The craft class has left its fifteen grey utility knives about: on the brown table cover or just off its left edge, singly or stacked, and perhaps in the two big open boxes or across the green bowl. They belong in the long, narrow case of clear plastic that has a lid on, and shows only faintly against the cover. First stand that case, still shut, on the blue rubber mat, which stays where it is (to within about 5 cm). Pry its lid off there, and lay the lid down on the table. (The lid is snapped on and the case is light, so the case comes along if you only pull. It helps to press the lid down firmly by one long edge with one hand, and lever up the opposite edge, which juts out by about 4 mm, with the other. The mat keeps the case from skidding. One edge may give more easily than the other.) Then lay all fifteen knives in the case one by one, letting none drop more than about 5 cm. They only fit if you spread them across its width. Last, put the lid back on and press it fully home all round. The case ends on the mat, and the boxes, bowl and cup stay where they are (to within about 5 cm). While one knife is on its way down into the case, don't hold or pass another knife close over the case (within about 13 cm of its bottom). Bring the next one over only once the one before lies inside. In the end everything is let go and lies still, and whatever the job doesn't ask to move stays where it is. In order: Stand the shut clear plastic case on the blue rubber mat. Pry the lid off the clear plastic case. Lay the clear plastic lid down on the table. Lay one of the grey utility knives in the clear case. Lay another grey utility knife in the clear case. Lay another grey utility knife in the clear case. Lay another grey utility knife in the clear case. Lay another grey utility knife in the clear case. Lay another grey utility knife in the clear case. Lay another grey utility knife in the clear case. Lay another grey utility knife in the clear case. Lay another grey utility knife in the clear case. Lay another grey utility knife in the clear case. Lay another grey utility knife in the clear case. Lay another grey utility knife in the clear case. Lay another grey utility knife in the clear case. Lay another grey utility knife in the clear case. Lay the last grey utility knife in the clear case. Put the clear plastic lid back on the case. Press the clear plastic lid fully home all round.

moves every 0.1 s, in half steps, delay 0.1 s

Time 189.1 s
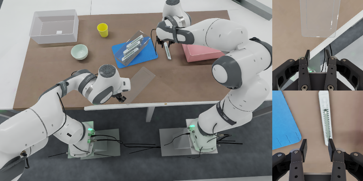C568 R545734424504600498600496503041e590625325 L465734329500600500577500436041e385628249

R543540468502478508500
R523550481504490508500
R510552490504494508500
R504542498504496508500
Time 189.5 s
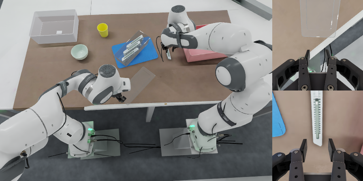C568 R551741419504600498599497514041e592623321 L465734329500600500577500436041e385628249

R502536506502496508500
R501534512502496508500
R499528514502496506500
R501528516502496506500
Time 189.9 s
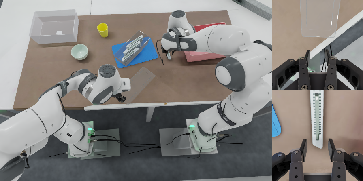C568 R552746417503600498599497514041e592623322 L465734329500600500577500436041e385628249

R501526516502496506500
R501524516504496506500
R501524516504496506500
R503524516504496506500
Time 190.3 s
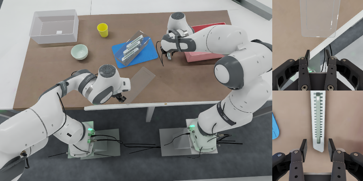C568 R551749417503600498599498514041e591624324 L465734329500600500577500436041e385628249

R503524516502496504500
R503518516502496504500
R505512516504496504500
R505508518504496504500
